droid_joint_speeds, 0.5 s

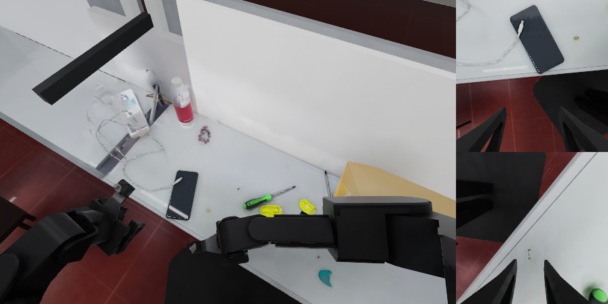R joints -26 16 92 -95 -23 12 79, 273 14 34, 1 1 -100, 99 15 1, 30. L joints -29 -31 3 120 27 -22 -63, 321 256 145, 35 -24 -90, -57 -82 -1, 61. Torso joints 30. Base. Camera 217 26 654, 49 -1 -87, -1 -100 1

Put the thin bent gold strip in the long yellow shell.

[0.00, 0.00, 0.01, 0.07, -0.01, 0.00, -0.04, 0.70, 0.00, 0.00, 0.00, 0.00, 0.00, 0.00, 0.00, 0.40, 0.000, 0.000, 0.000, 0.000]
